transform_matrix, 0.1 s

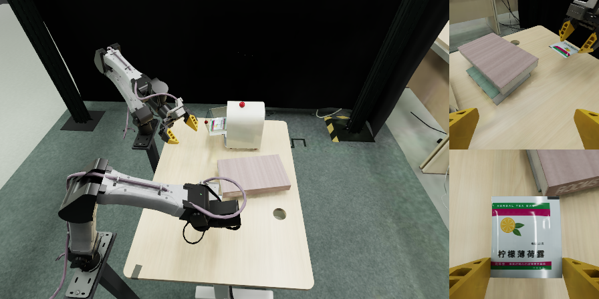R 366 -161 109, 0 59 -81, 100 -2 -1, 68. L 252 115 196, 71 -53 -46, -58 -81 4, 93. Camera 444 -575 836, -5 69 -72, 100 6 0
right matrix: 0.025 1.000 0.002 0.366 0.810 -0.022 0.586 -0.161 0.586 -0.013 -0.810 0.109; gripper: 0.068
left matrix: 0.390 -0.584 0.711 0.252 -0.240 -0.811 -0.534 0.115 0.889 0.038 -0.456 0.196; gripper: 0.093

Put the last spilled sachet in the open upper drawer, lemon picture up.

right matrix: -0.079 0.991 -0.106 0.330 0.777 0.128 0.617 -0.136 0.625 -0.033 -0.780 0.111; gripper: 0.064
left matrix: 0.365 -0.675 0.642 0.236 -0.299 -0.738 -0.605 0.093 0.882 0.029 -0.471 0.180; gripper: 0.094
